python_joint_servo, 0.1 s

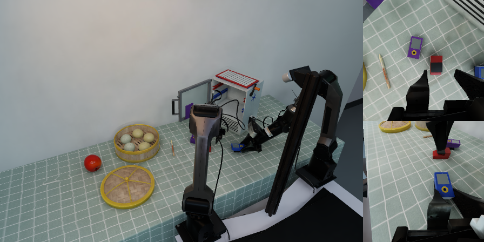R joints 16 103 -22 -54 -39 15, 256 -100 32, 37 66 -66, 87 -49 1, 34. L joints -39 110 -72 4 36 -7, 348 39 66, 28 -19 -94, -55 -84 0, 69. Camera -441 580 841, 73 -37 -58, -45 -89 0
right.servo_j([0.276, 1.796, -0.383, -0.944, -0.679, 0.260])
right.gripper.move(0.034)
left.servo_j([-0.682, 1.912, -1.260, 0.062, 0.625, -0.129])
left.gripper.move(0.069)

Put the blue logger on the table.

right.servo_j([0.283, 1.845, -0.373, -0.892, -0.727, 0.192])
right.gripper.move(0.000)
left.gripper.move(0.070)
